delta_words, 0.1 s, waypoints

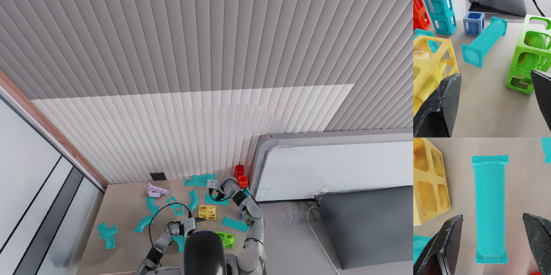R 28 961 419, -37 93 5, 19 2 98, 53. L -40 957 250, 94 31 16, 17 0 -99, 59. Camera 1051, -2 75 66, 100 3 0

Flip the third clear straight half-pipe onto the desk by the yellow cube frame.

R down 6 away 2 tipaway 1 tipright 1 open 1 L right 1 open 1
